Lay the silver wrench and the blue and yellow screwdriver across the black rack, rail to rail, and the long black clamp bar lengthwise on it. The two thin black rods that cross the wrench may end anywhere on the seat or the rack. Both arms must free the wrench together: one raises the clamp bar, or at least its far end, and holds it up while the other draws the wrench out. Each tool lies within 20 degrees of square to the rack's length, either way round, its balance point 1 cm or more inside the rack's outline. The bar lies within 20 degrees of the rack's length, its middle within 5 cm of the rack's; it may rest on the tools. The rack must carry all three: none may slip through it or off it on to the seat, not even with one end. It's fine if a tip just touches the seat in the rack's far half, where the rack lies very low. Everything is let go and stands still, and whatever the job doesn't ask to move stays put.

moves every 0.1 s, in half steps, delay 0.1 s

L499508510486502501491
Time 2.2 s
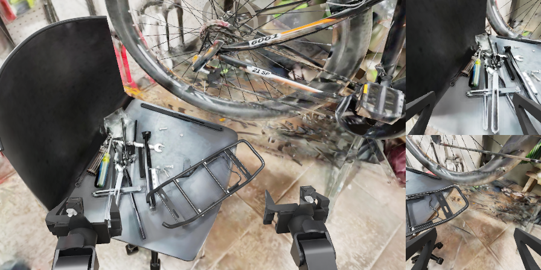C558 R560687328492537592599498510100e581683209 L445683318491534593600503508099e444683199

L494514522472502501491
L492504537472502501486
L492496545474504504491
L492506539470504503486
L493512535468504503491
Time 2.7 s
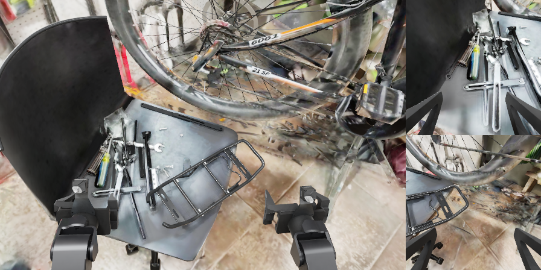C558 R560687328492537592599498510100e581683209 L445689323493561579600506504076e442682210

L493510535470504501487
L490508537470504501491
L491510535472504503486
L491506533478502502491
L494506526480502502500
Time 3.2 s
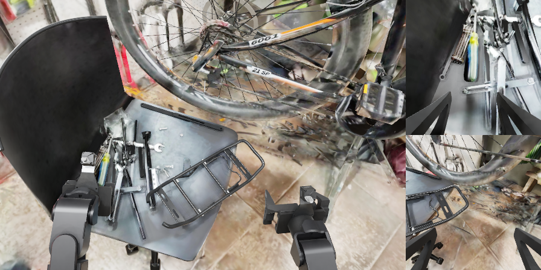C558 R560687328492537592599498510100e581683209 L445693330496580560600507498053e438679225

L493502515490500501500
L493500515492500501491
L493504513486500501491
L494500522486502501495
L494494526488502501500
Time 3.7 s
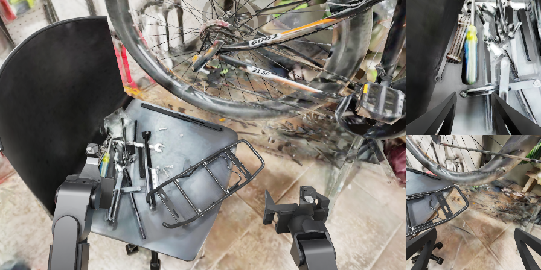C558 R560687328492537592599498510100e581683209 L445696332497587549600507495044e437677232

L492498517490500501500
L491498511
L493496507e485492507
L493494505
L491492507
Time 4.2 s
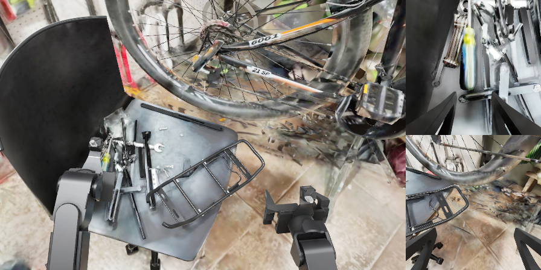C558 R560687328492537592599498510100e581683209 L445697333497590544600507493044e436675236

L491490507
L493490507
L493492505
L496496504
hold
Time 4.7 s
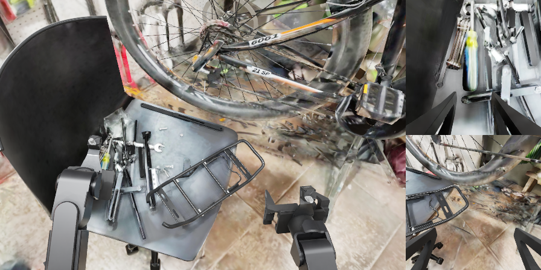C558 R560687328492537592599498510100e581683209 L444696334496589545600507494044e435674237

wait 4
L497512514500504502500
L494522526500506502500
L492522517496504502500
L497522512496504502500
L499522512
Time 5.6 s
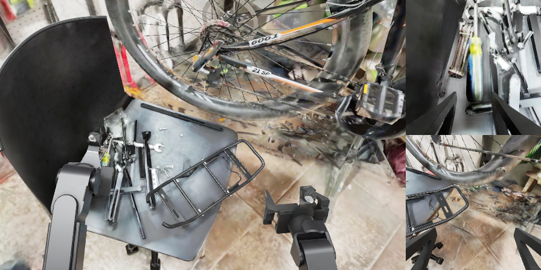C558 R560687328492537592599498510100e581683209 L443699338496589545599509491044e434673240

L499522512498504500500
L497514508
L500512504
L502514502
L504518500
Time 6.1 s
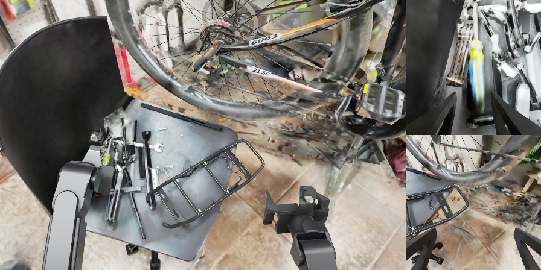C558 R560687328492537592599498510100e581683209 L442702340497590544599508490044e433672241

L504514500
L504512500e492496501
L504510502e492496503
L500506500500502502460
L500504500500500502460
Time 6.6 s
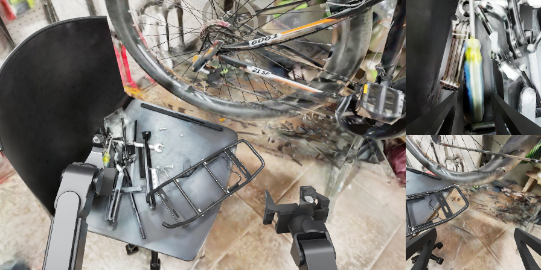C558 R560687328492537592599498510100e581683209 L442705341497590544599508489029e432672242

L502502500500500500471
L502502498500500500477
L502502498500500500477
L502502498500500500477
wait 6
L509470495500508500490
L511440489500514502490
L519428494504522502490
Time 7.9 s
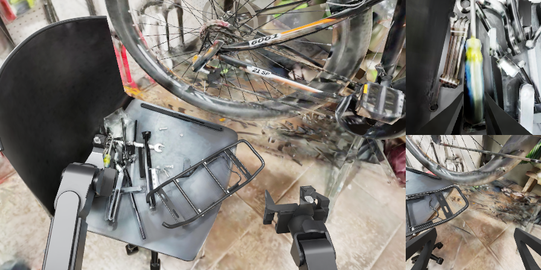C558 R560687328492537592599498510100e581683209 L444702339499591541598508485024e432671242

L522432500508526503490
L532446505506532505490
L537450510506538505490
L537450514508538505490e463468527
L533454509505536507490e461464528
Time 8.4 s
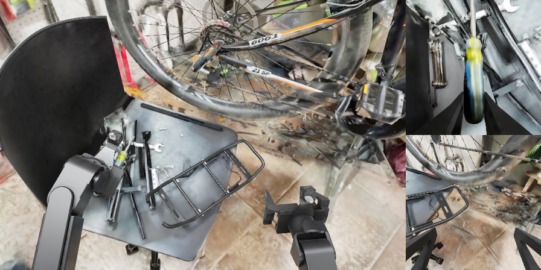C558 R560687328492537592599498510100e581683209 L454692338510590542589510456024e427668244

L531458507505538509490
L537458510506538505490
L537462510504538504490
L529468509503536506490e468454537
L523476508503534506490e464450537
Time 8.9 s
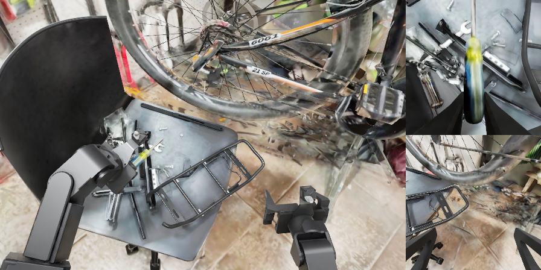C558 R560687328492537592599498510100e581683209 L466684338522589539568515428024e422661251

L516484505501536510490
L522488506499536506490
L525488508502536504490
L521490508502536504490e484450539
L520492506500536504490e486448541
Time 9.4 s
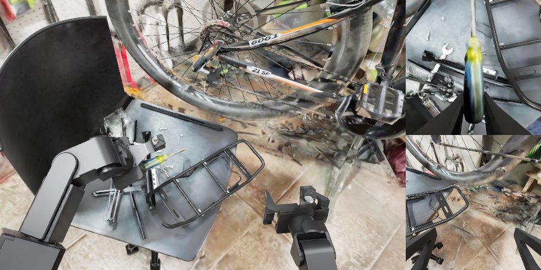C558 R560687328492537592599498510100e581683209 L474683337531590531538519409024e418651259

L511492507501536510490
L515492509499534506490
L521494508500536504490
L521492510502536504490
L531490509502536504490
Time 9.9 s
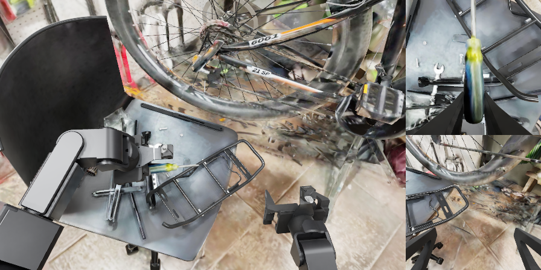C558 R560687328492537592599498510100e581683209 L477683337534592520503520402024e418641268

L537488508502538504490
L535488509502538504490
L533488509502536504490e522440548
L533488509500536502490e518430548
L519490508503538510490
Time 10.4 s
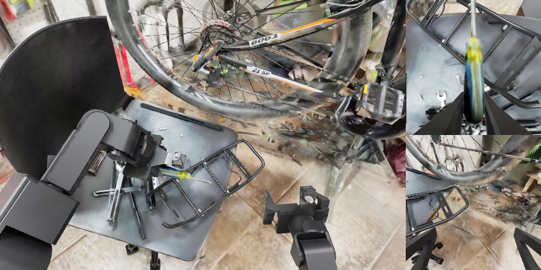C558 R560687328492537592599498510100e581683209 L484683337535593508467520408024e424631278

L524494504502534504490
L526500498503538506490
L521502494501540508490e526408541
L516500498503542508490e533410537
L506502501505538511490
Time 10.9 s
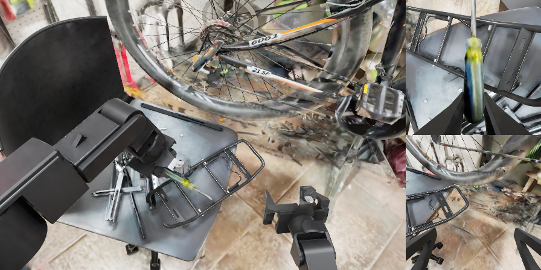C558 R560687328492537592599498510100e581683209 L488685336534594496439519423024e429615287

L509508495503530508490
L509510491501526506490
L513504495502526504490
L512500501504526504490
L512500499504526504490
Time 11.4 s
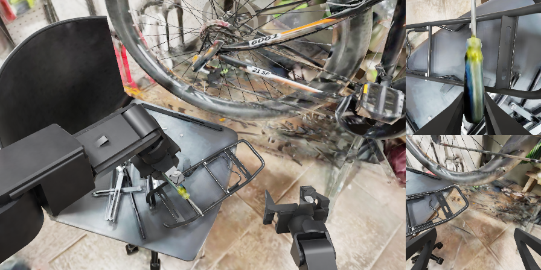C558 R560687328492537592599498510100e581683209 L489688335529595490422517440024e434607290

L510500501502516502490
L506494503502506502490
L505490507
L507488507
L507488507
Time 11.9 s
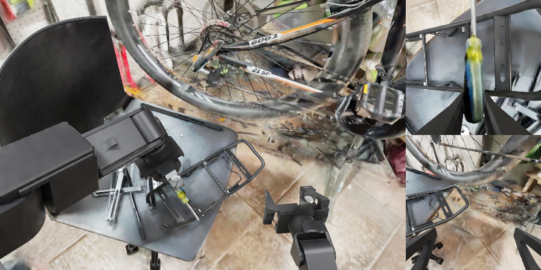C558 R560687328492537592599498510100e581683209 L489690334527595488418516445024e437605292

L505488507
L506490505
L504496502
L504498500
hold
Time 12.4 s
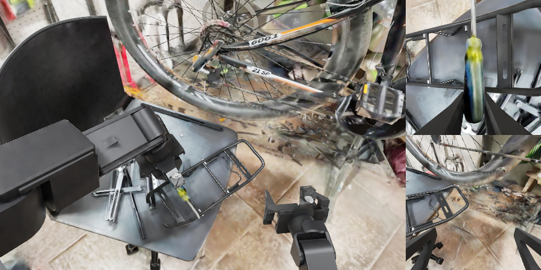C558 R560687328492537592599498510100e581683209 L490688335527596489418517446024e437604292

hold
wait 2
L502510502
L502518502502502500490
L502520500
L496524496
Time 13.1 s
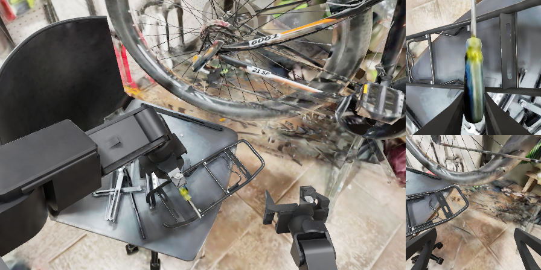C558 R560687328492537592599498510100e581683209 L491688336527596490417518448024e438604292

L494526497500500502490
L496530496
L499534492
L499536488
L495534487
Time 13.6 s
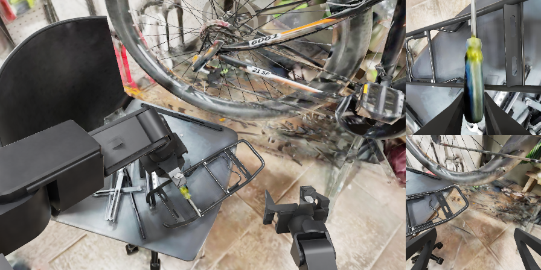C558 R560687328492537592599498510100e581683209 L491690337526596492416519449024e439605292

L495528487
L495524489
L497522490
L497522490
L497522490
L497522488
L499518490
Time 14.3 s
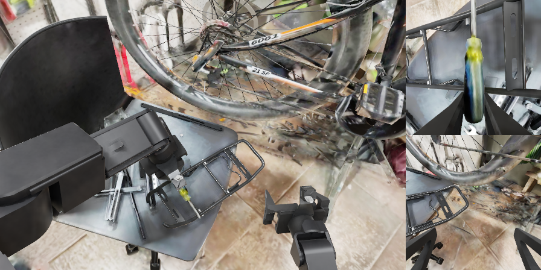C558 R560687328492537592599498510100e581683209 L491693336526596491416518448024e439606292

L498508496
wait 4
L500502500
hold
hold
L500504500
L500504500500500500514
L500504498500500500513
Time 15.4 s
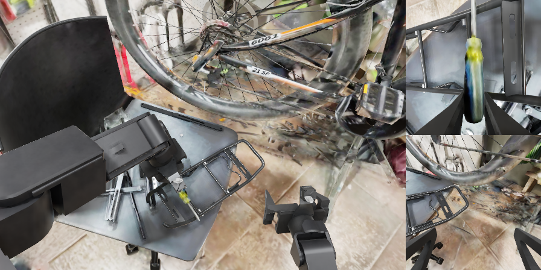C558 R560687328492537592599498510100e581683209 L491694336526596490416518448024e439607292

L500504496500500500511
L500504496
L500502496
hold
hold
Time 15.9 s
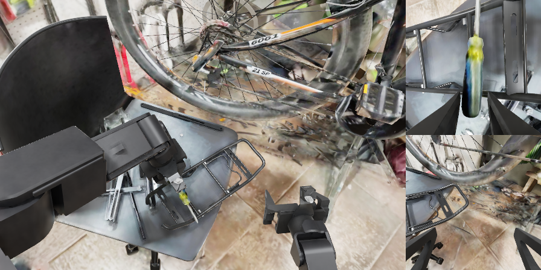C558 R560687328492537592599498510100e581683209 L491695336526596491416518448035e439608292

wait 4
L502498500
L502496500
L500494500
L500490500
L500492500
L502492504
L499492506
L499492506
L497492506
L497492506
L500494504
L502496504
L500496504
L498496504
L498496504
L500496502
L500496502
L500496502
L502496502
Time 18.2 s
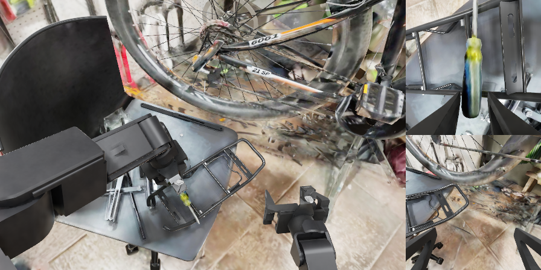C558 R560687328492537592599498510100e581683209 L491694335526596490416517449035e439608292

hold
hold
hold
hold
L497474506498490498500
L497450512498480496500
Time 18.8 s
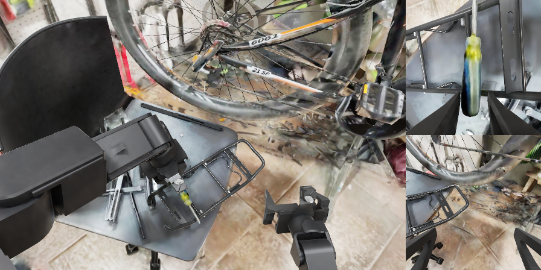C558 R560687328492537592599498510100e581683209 L491694334525596489417515446035e438607292

L496446520503474494500
L490458519503470494500
L489484511499466492500
L491498505497464490500
L490518495493462489500
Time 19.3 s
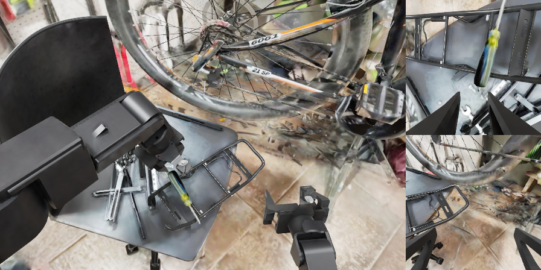C558 R560687328492537592599498510100e581683209 L490682340530595500435521427035e433609289

L484522495493460491500
L482516502493458491500
L484512504495458489500e473554471
L484514502495458489500e473544471
L470520503494460495500
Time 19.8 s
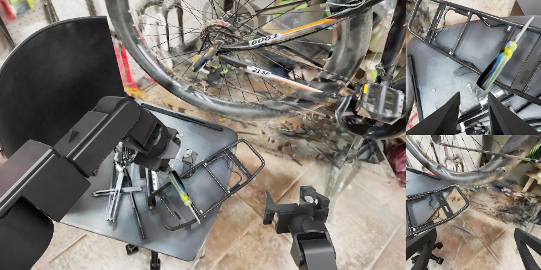C558 R560687328492537592599498510100e581683209 L489681341534593509465522409035e427622284

L476520500493458491500
L478524498495458493500
L480522496495462493500
L482518494495464493500e477534470
L486514497495464493500
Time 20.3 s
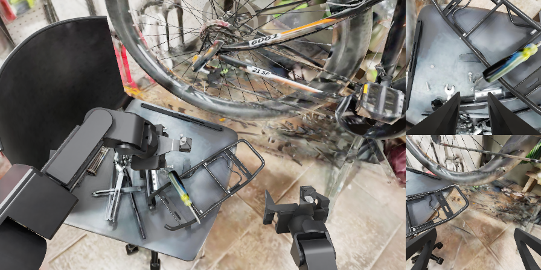C558 R560687328492537592599498510100e581683209 L485682344535591520502520402035e422631277

L483516492496466496500
L485520491495464493500
L485522491495464491500
L487520493497464492500
L487518493495464493500
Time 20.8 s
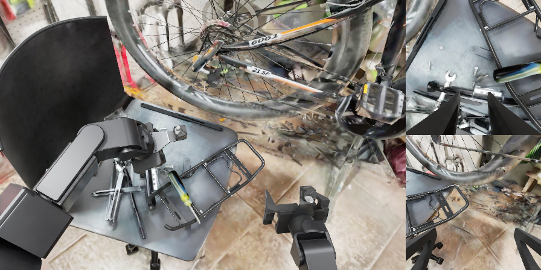C558 R560687328492537592599498510100e581683209 L482682346531590530536519408035e419637272

L485520491495466493500
L487520493497466492500
L487524493497464492500
L487526493495462493500
L489526493495462493500
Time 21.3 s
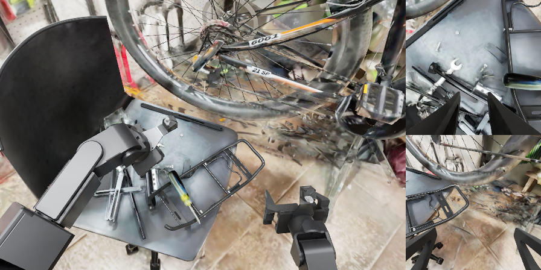C558 R560687328492537592599498510100e581683209 L477684348524590538566514426035e419645266

L491522493497464494500
L499522492497466494500
L503522492497466492500
L499524492497464492496
L499526492495464491500
